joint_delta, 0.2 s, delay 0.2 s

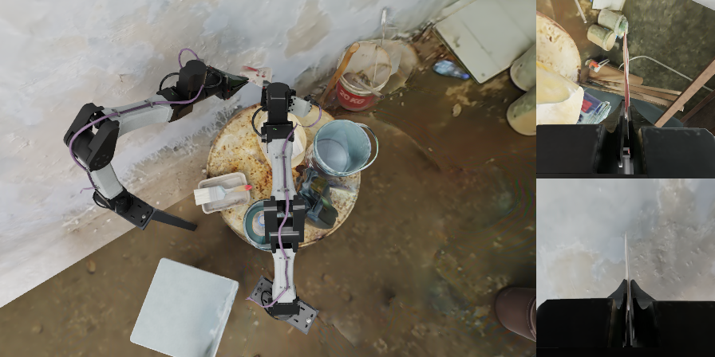R joints 33 136 115 -9 3 99, 553 81 252, 76 42 -50, -49 -13 -86, 4. L joints -12 109 67 16 5 -103, 526 151 256, 86 -27 -43, 48 14 87, 4. Camera 113 -195 1194, 19 12 -98, 51 -86 -1

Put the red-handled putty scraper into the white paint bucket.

R498500501498494502496 L500500502490504504496
